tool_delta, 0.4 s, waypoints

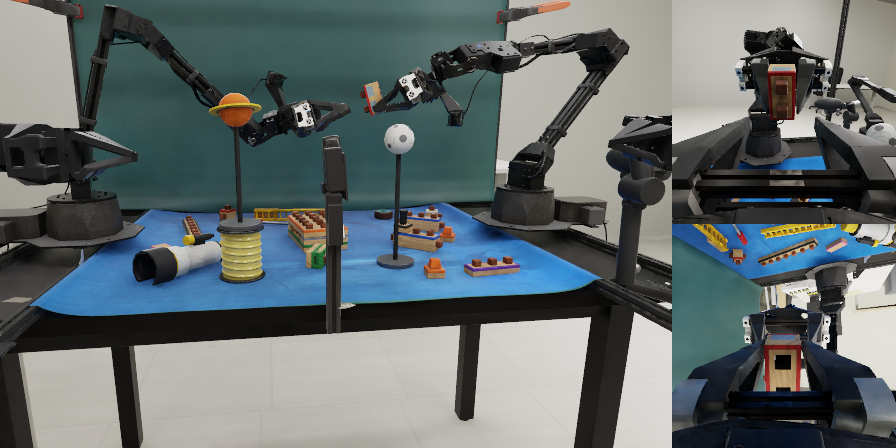R 93 -19 1039, -86 51 9, -15 -7 -99, 31. L 16 -20 1048, 95 -28 -11, -13 -8 -99, 56. Camera 274, 0 22 98, 100 0 0

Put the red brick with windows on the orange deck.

R500500500500500500489 L499498562498502498495
